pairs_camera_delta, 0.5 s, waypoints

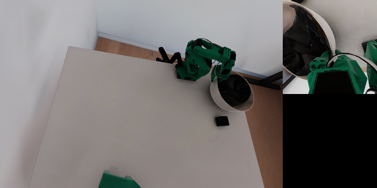R 354 -59 658, 7 48 88, -89 -36 27, 11. Camera 549, 25 -35 -90

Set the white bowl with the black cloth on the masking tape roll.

position x=-4 y=+1 z=+8 rotation rx=-0.5 ry=+1.3 rz=-0.8 grip=-11
